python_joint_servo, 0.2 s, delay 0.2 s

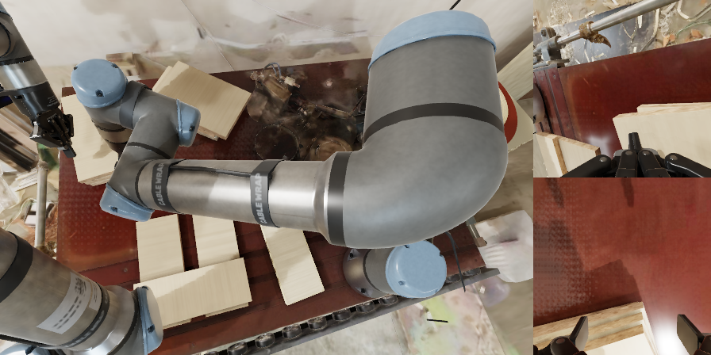R joints -26 -121 -90 -48 92 166, 421 211 98, 5 19 -98, -98 21 -1, 88. L joints -77 -114 -93 -99 95 -70, 458 356 112, -59 -5 -81, 80 -17 -58, 0. Camera 88 0 747, 31 -18 -93, -23 -97 11
right.servo_j([-0.457, -2.109, -1.570, -0.845, 1.612, 2.892])
right.gripper.move(0.088)
left.servo_j([-1.347, -1.990, -1.621, -1.733, 1.655, -1.223])
left.gripper.move(0.000)

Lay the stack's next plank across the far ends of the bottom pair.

right.servo_j([-0.505, -2.178, -1.450, -0.905, 1.643, 2.743])
left.servo_j([-1.306, -2.026, -1.556, -1.761, 1.616, -1.271])
